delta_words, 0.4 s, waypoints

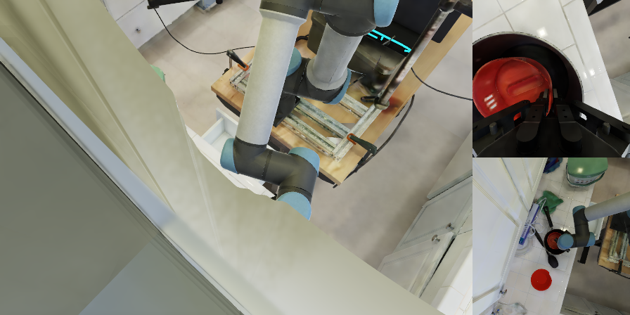R 114 949 187, 0 100 0, 92 0 40, 6. Camera 1027, 0 91 42, 100 0 0

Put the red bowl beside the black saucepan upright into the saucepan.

R tipaway 0 open 16
